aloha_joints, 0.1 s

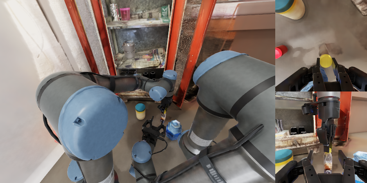R joints 18 -95 -138 -123 38 -183, 290 -65 167, 94 -33 -3, -33 -94 0, 59. L joints -122 -103 -105 -62 90 -76, 392 -118 133, 0 0 -100, 69 -72 0, 29. Camera -112 -9 744, 75 12 -65, 11 -99 -6
[-2.130, -1.800, -1.830, -1.082, 1.579, -1.332, 0.34, 0.318, -1.661, -2.417, -2.155, 0.655, -3.197, 0.68]

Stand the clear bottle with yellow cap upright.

[-2.127, -1.799, -1.836, -1.079, 1.577, -1.330, 0.00, 0.318, -1.661, -2.417, -2.155, 0.655, -3.197, 0.68]
